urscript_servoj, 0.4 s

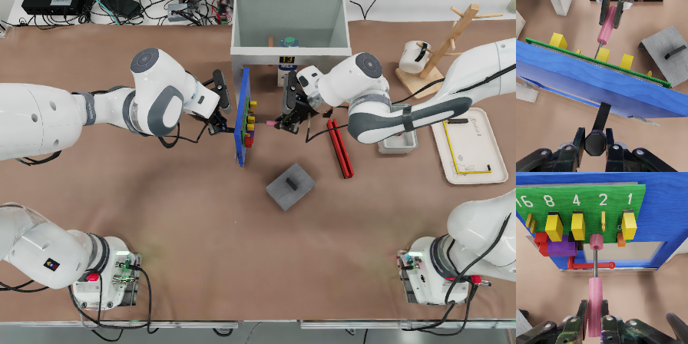R joints -34 50 78 -128 -61 154 -4, 403 -39 186, 5 54 -84, 100 -8 0, 15. L joints -31 -5 -13 -141 -28 153 55, 380 139 211, 9 -36 -93, -97 -24 0, 23. Camera -89 21 1043, 35 1 -94, 0 -100 -1
servoj([-0.5916, 0.8669, 1.3539, -2.2358, -1.0579, 2.6936, -0.0620]) # right
rq_move(209) # right
servoj([-0.5421, -0.0865, -0.2270, -2.4636, -0.4858, 2.6687, 0.9662]) # left
rq_move(187) # left

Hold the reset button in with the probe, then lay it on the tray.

servoj([-0.5731, 0.8673, 1.3482, -2.2222, -1.0522, 2.6904, -0.0533]) # right
rq_move(254) # right
rq_move(255) # left
